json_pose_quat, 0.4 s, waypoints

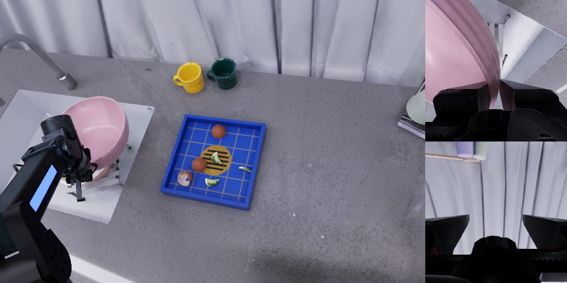R 248 -253 285, 100 -1 -5, 1 100 -1, 84. L 427 536 148, 18 45 -87, -93 -20 -30, 9. Camera 157 4 850, 44 24 -87, 11 -97 -21
{"right": {"position": [0.248, -0.253, 0.285], "rotation": [0.689, -0.001, 0.725, -0.008], "gripper": 0.084}, "left": {"position": [0.427, 0.536, 0.148], "rotation": [0.242, -0.773, 0.583, 0.063], "gripper": 0.009}}

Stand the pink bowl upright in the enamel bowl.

{"left": {"position": [0.440, 0.633, 0.106], "rotation": [0.248, -0.823, 0.503, 0.087], "gripper": 0.000}}
